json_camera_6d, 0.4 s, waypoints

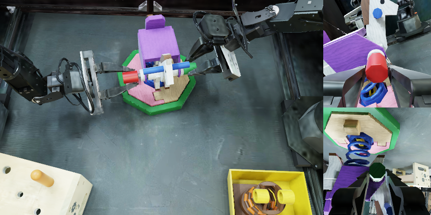R 69 -100 674, -76 38 53, 22 92 -33, 26. L -72 -73 667, 98 -15 10, 15 99 -1, 26. Camera 699, 5 -44 -90
{"right": {"position": [0.069, -0.100, 0.674], "rotation": [0.609, 0.135, 0.782, 0.222, 0.917, -0.331], "gripper": 0.026}, "left": {"position": [-0.072, -0.073, 0.667], "rotation": [0.099, -0.021, -0.995, 0.152, 0.988, -0.006], "gripper": 0.026}}

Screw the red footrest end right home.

{"right": {"position": [0.069, -0.100, 0.673], "rotation": [0.609, 0.136, 0.782, 0.222, 0.917, -0.332], "gripper": 0.000}, "left": {"position": [-0.066, -0.073, 0.661], "rotation": [0.149, 0.502, -0.852, 0.084, 0.852, 0.517], "gripper": 0.000}}
